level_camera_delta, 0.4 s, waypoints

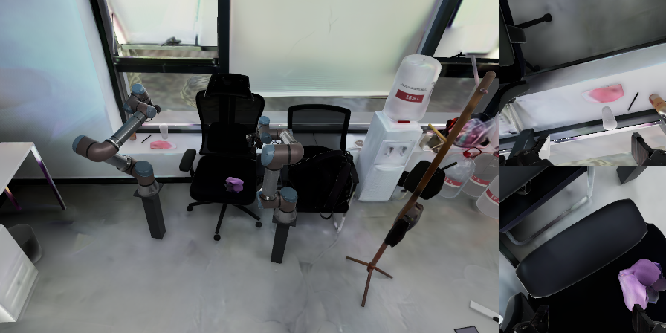R 132 1559 1861, -12 99 9, -57 1 -82, 88. L -636 1343 2002, 7 88 47, -98 -2 18, 87. Camera 1932, 4 68 74, 100 -5 0

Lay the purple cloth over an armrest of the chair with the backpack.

R337610394494439484500
